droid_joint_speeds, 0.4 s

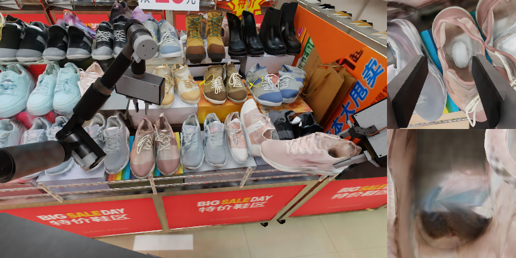R joints 150 -67 -93 -87 72 135 -52, 529 -312 228, -2 51 -86, 100 3 0, 74. L joints -138 -88 128 -101 -27 138 -48, 603 306 181, 9 16 -98, 3 -99 -16, 30. Torso joints 530. Base. Head 13 47. Camera 139 16 638, 67 13 -73, 23 -97 3

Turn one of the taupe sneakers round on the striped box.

[0.00, 0.00, 0.00, 0.00, 0.00, 0.00, 0.00, 0.59, 0.05, 0.06, 0.01, -0.01, -0.04, -0.05, -0.01, 0.65, 0.000, 0.000, 0.000, 0.000, 0.00, 0.00]
